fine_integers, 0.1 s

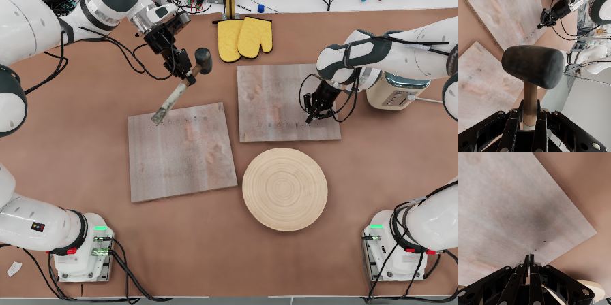R 406 -284 48, -35 30 -89, -71 -70 4, 6. L 421 135 293, -59 -54 -60, -33 -52 79, 26. Camera -97 -4 1034, 36 3 -93, -1 -100 -3
40604,-28355,4753,-26830,11425,6839,608,42140,13516,29261,21445,-7510,-5436,2563

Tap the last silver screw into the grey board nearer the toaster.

40384,-27190,5705,-26558,10833,6944,14,42149,13522,29260,21449,-7510,-5425,22
